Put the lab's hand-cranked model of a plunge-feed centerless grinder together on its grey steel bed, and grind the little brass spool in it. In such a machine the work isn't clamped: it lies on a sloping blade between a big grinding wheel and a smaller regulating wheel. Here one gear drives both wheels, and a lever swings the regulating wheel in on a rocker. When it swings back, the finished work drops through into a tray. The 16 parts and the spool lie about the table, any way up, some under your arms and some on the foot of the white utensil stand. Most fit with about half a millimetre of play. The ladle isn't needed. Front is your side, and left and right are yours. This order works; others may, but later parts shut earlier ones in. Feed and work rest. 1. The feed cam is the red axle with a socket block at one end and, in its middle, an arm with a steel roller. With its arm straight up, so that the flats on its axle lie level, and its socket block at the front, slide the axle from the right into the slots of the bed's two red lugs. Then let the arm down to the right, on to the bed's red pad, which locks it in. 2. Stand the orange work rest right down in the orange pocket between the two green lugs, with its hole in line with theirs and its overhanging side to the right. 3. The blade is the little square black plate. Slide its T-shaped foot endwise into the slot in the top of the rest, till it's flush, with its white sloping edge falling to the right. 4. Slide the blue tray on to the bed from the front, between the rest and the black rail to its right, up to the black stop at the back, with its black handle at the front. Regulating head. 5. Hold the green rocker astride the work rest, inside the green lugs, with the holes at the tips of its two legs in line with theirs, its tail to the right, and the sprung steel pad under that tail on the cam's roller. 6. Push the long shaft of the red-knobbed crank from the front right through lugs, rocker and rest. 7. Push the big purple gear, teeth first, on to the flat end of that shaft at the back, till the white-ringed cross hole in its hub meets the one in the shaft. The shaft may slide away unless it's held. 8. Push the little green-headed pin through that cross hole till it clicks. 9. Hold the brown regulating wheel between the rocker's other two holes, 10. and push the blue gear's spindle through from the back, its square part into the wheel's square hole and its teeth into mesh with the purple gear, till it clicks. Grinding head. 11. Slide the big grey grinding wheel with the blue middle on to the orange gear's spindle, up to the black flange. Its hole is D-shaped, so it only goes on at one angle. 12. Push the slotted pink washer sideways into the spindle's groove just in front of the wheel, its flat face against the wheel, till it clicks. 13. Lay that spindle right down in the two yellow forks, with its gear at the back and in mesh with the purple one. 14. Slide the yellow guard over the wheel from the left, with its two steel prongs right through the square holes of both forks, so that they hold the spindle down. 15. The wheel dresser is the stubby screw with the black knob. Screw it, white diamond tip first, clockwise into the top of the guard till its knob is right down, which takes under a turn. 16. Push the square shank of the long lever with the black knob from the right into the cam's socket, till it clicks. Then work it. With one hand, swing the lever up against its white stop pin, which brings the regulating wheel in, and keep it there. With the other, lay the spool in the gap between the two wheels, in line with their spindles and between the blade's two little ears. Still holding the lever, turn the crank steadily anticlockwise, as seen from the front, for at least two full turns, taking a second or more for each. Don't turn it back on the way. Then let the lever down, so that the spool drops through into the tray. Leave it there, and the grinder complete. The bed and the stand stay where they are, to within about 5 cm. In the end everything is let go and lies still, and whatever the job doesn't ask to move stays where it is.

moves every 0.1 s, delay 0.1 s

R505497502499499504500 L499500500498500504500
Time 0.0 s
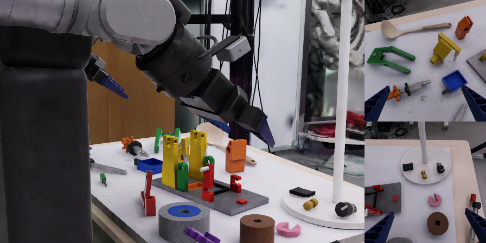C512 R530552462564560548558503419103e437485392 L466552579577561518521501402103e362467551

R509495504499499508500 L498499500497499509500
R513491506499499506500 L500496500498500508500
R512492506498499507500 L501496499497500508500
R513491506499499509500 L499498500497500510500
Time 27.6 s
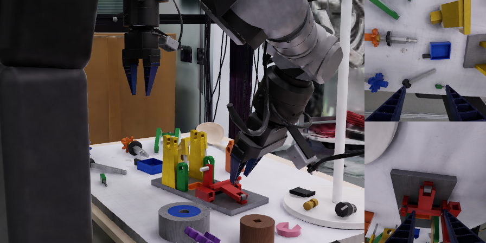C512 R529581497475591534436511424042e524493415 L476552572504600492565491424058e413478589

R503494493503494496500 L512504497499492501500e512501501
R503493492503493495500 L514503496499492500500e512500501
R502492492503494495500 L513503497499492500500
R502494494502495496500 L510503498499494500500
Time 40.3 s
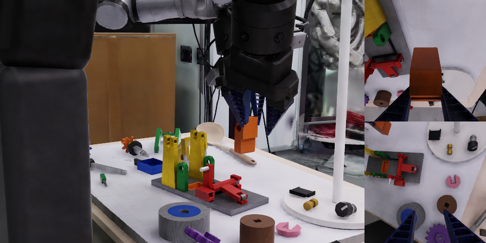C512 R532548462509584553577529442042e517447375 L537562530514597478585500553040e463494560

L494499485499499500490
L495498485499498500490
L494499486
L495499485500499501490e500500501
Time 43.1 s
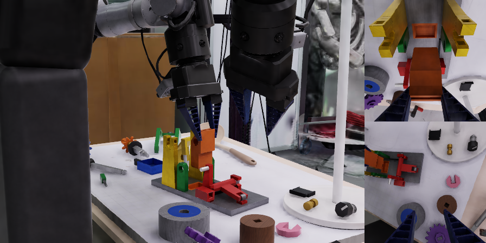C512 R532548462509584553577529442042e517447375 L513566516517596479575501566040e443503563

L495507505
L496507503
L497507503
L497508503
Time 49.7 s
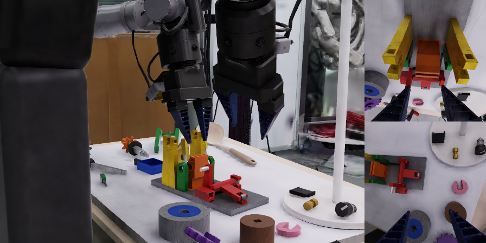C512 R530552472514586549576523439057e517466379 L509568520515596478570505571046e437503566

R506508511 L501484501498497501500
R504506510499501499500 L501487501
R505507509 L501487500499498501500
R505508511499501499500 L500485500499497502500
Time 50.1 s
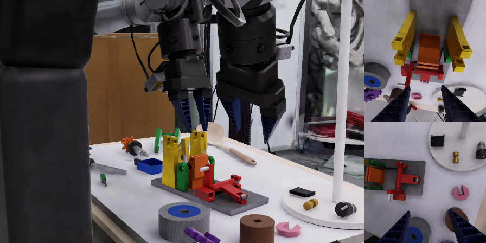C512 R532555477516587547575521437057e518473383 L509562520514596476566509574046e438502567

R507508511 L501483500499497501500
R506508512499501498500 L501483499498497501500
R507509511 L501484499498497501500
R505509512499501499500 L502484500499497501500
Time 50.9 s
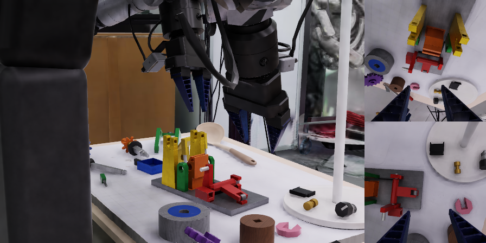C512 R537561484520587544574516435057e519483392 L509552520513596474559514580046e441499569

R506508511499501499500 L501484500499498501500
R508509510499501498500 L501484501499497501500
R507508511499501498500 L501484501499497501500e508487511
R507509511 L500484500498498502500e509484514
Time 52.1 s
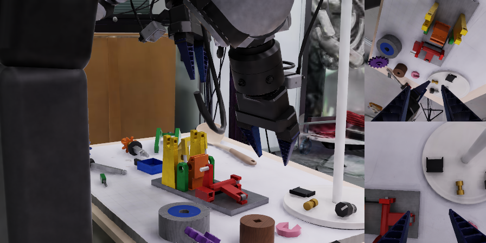C512 R546572496527588539572509431057e520494408 L509535521509595469546523585046e448487579

R509508510 L500485504499498501500e504480513
R506506509499500499500 L500488503500498501500
R508506507 L499495503
R509506508499501499500 L498499506500499501500
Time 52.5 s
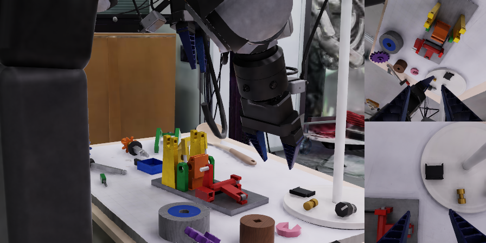C512 R549574499528588537572507431057e521495413 L509531523509594468543525587046e448482582

R511507508499501499500 L498501507499498502500e497490508
R511506508499501499500 L498502506e496489509
R511506507499501498500 L499502506500498501500
R509505507 L498501505
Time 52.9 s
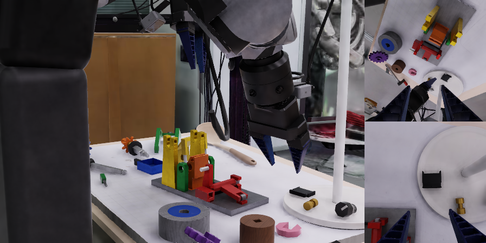C512 R554577502531588535570504429057e521496417 L509532525508594468540526588046e447480584

R507505506499500499500 L498501505499499501500
R507504506 L499501504499499501500
R506504506499500499500 L499501504500498501500
R505503504 L499500503
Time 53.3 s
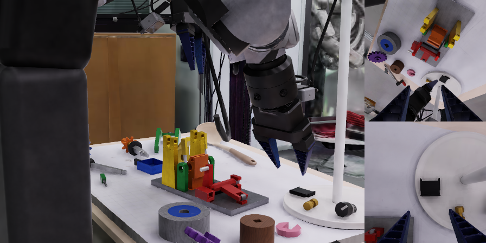C512 R556579503532588534570502429057e522497420 L508533527508594467538528588046e446480584

R503503504
R503504504
R502505504 Le500494504
R502504503 Le500494504
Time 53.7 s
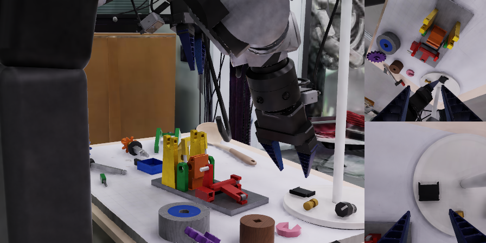C512 R558581504532588534570502429057e522497422 L508533527508594467538528588046e446479585

R502504503
R502504504e496504506
R501503504500501500500
R501504502
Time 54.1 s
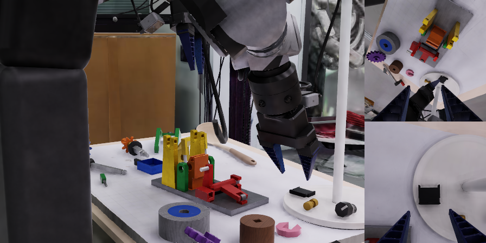C512 R559582505532588534570502429057e521498424 L508533528508594467538528588046e446478585

R501504502
R502504502
R502503503
R502503503
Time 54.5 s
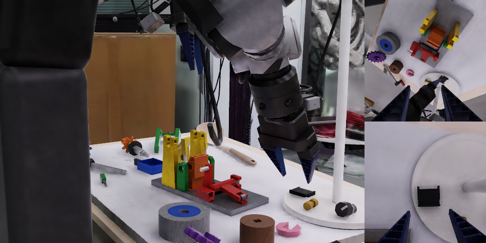C512 R560584505533588533569502428057e520499425 L508532527508594467538528588046e446478585

R502503504
R502504504
R501502503
R500500502
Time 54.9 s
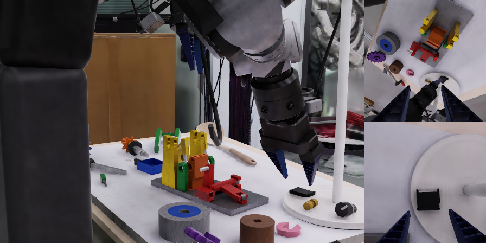C512 R560585506533588533569502428057e520499426 L508532527508594467538528588046e446478585

R499500502
hold
hold
hold
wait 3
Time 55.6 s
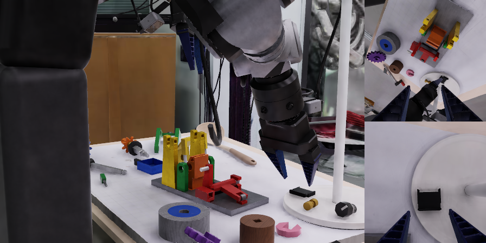C512 R560585507532588533569502428057e520499427 L508532527508594467538528588046e446478585

hold
R503505502500500497500
R505509504501501494500
R501511502501501496500
R500510500
R502508500
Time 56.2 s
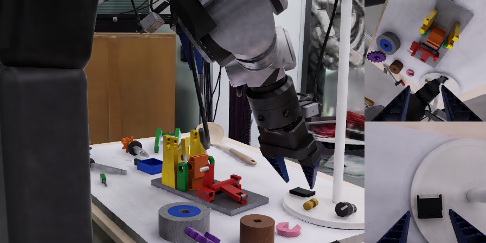C512 R562589508538586534569499428057e518501429 L508532527508594467538528588046e446478585

R502506501
R502505502
R502503501
R502503501
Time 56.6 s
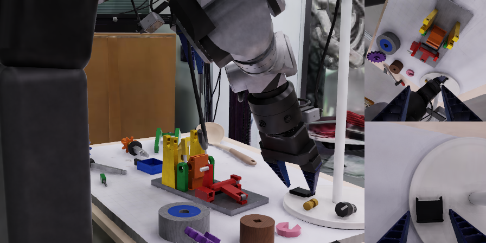C512 R563590509538586534569498428057e518501430 L508532527508594467538528588046e446478585

R502504501
R501505502
R500503501
hold
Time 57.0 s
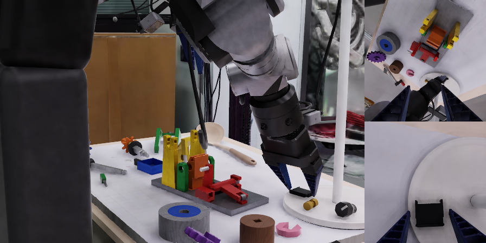C512 R563592509538586534569498428057e518501431 L508532527508594467538528588046e446478585

hold
hold
R500500500500500500460
R500500500500500500460
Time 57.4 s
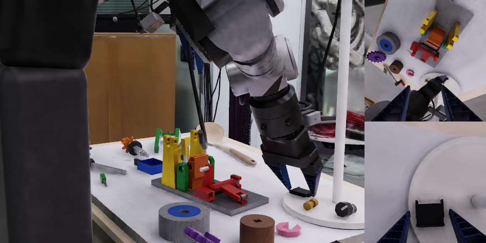C512 R563592509538586534569498428051e518501432 L508532527508594467538528588046e446478585

R500500500500500500460
R500500500500500500461
R500500500500500500461
R500500500500500500461
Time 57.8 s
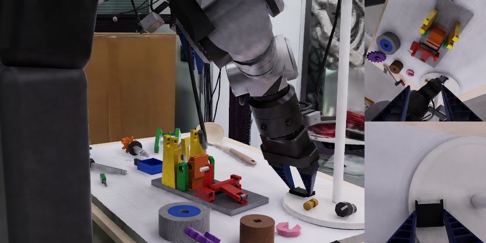C512 R563592509538586534569498428039e518501431 L508532527508594467538528588046e446478585

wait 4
R500494500 L502497496499500500480
R500488500501499500490 L505493491499500500480
R501485500 L507492489500500500487
R501486499501499499490 L507492489
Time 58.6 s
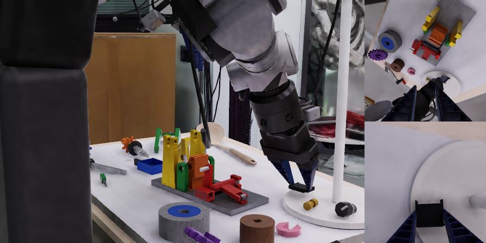C512 R563589510538586535570499428039e518501430 L509531525508594467538528588027e448478585

R500486500 L507492489
R500490499 L505494492
R497490500503497498490 L503502493
R494489500506495496490 L502509492
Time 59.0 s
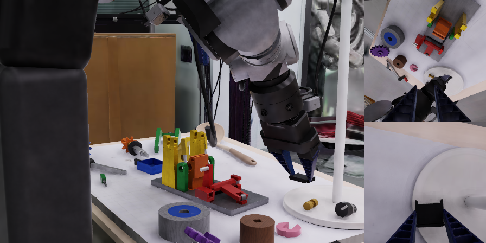C512 R563584510538585537571499430039e519500427 L511528522508594467538528588026e452478583

R492489499506494496490 L503512491e505502496
R490489500506493497490 L503512491e504502496
R490489500506493496490 L502507495
R489491500505494496490 L501502497
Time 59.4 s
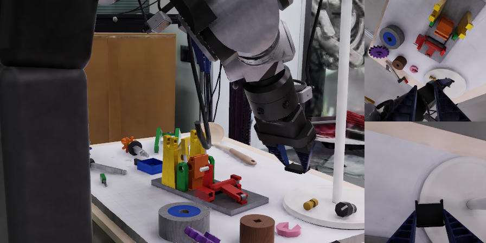C512 R560579510539579548577501436039e518499419 L512532519507594467538528588026e453478582

R487491501505494496490
R488490501506494495490
R492495499503496497490
R492495499503497498490
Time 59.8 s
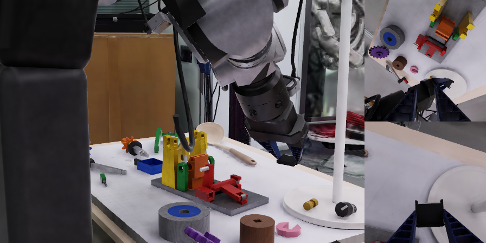C512 R556575511539572557582500443039e515499412 L512532519507594467538528588026e454479582

R491491501505495496490
R488491500506494496490
R489491500505495496490
R493495499503497497490
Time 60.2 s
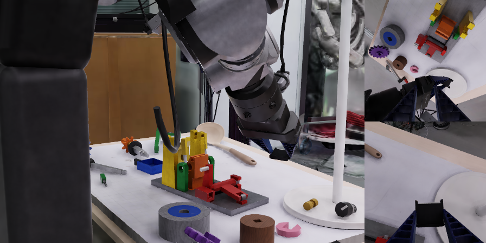C512 R552572512538566565586500449039e513499407 L513533519508594467538528588026e454479581

R493494500504497497490
R491492500505496495490
R488491499505495495490
R488491499505495495490
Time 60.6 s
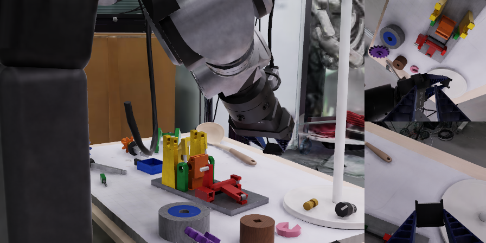C512 R547568512538558572589497455039e508500403 L513533519508594467538528588026e454479581

R494494499503497497490
R493495500504497497490
R491492501505495495490
R488492500505495495490
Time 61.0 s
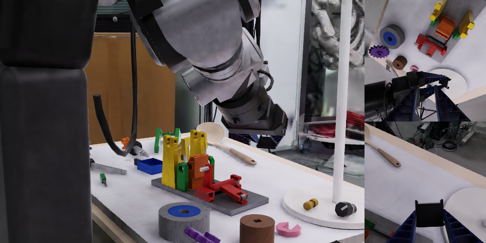C512 R544566513537552577591495460039e505500400 L513533519508594467538528588026e454479581

R489490501506496495490e480504492
R493495500504498497490e485503495
R493495499504498497490
R491492500505496495490
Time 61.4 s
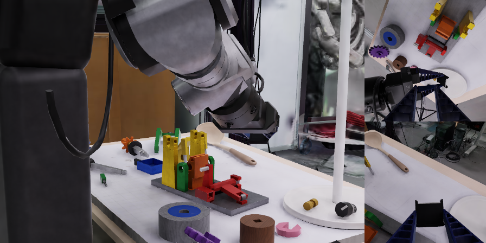C512 R540562513535544583593492464039e498501397 L513533519508594467538528588026e454479581

R488492500505496495490
R489492500505497494490
R493495500503498496490
R493496499503498497490
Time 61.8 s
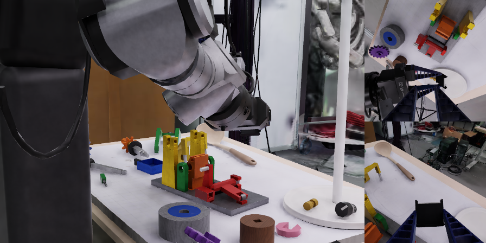C512 R535559514534535588594487469039e491503396 L513533519508594467538528588026e454479581

R492492500505497495490
R489493499506497495490
R490493499506497494490
R494496499503498496490
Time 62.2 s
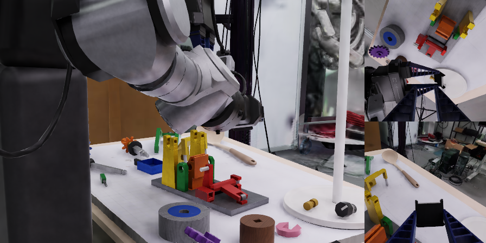C512 R531555515531524592594481473039e485504396 L513533519508594467538528588026e454479581

R494496499503498497490
R491492500505497495490
R489493500506498494490
R490493500506498494490
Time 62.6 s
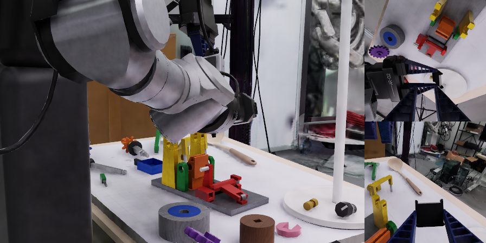C512 R528552515529517594594477475039e480505396 L513533519508594467538528588026e454479581

R494496499503499497490
R494496498503499496490
R491492500505498494490
R490493500506498495490
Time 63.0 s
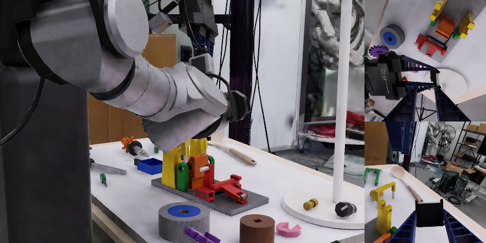C512 R524549515526507596593471477039e474506399 L513533519508594467538528588026e454479581

R492494499505498495490
R494496499503498496490
R494496499503499497490
R493495500504499496490
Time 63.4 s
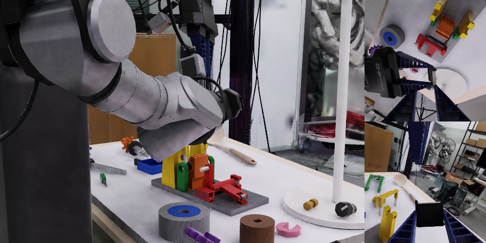C512 R521546516524500597592467477039e471507400 L513533519508594467538528588026e454479581

R493496500504499496490
R495497499503499497490
R495497499502499497490
R496497499502500497490
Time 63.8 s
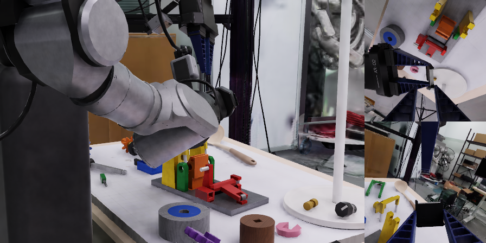C512 R518544516522493597590463477039e468507402 L513533519508594467538528588026e454479581

R496497500503500498490
R496498500502499498490
R497499499502499498490
R498498499
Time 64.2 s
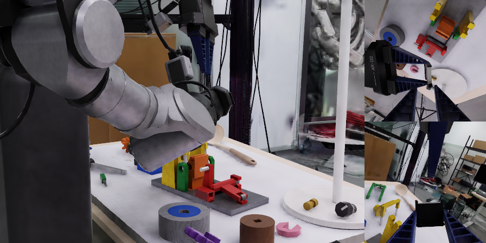C512 R516543516520489597589461477039e467508404 L513533519508594467538528588026e454479581

R498497500502500499490
R497496500502500498490
R497498500502500498490e503500499
R497498499502500498490e504500499
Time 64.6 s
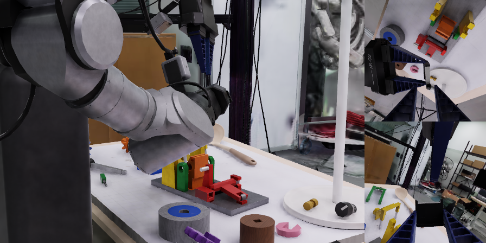C512 R515542516520486597588460476039e467508404 L513533519508594467538528588026e454479581

R496498500502499498490
R496498500502499498490
R497497501502499498490
R498497500
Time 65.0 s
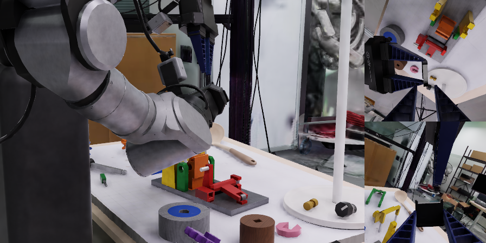C512 R513541516518482597587458476039e468508405 L513533519508594467538528588026e454479581

hold
hold
hold
hold
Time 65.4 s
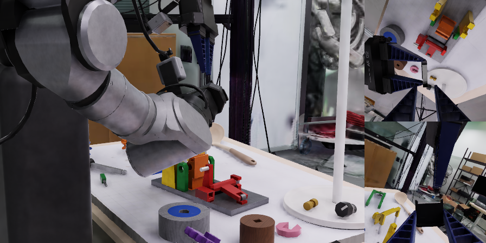C512 R513540516518482597587458476039e468508405 L513533519508594467538528588026e454479581

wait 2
L500504499500501501500
L500507498
L499507497499500502500
L499507497
L498507497500501502500
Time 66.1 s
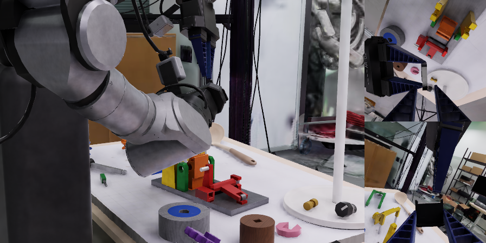C512 R513540516518482597587458476039e468508405 L513535518506594466538529588026e454480580

L498506498
L499504499
L500504499
L500505498
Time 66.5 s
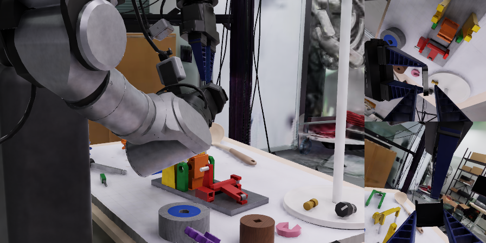C512 R513540516518482597587458476039e468508405 L513537517504594467538529588026e455481580

L499505498
L499505499
L499506499
L499506498
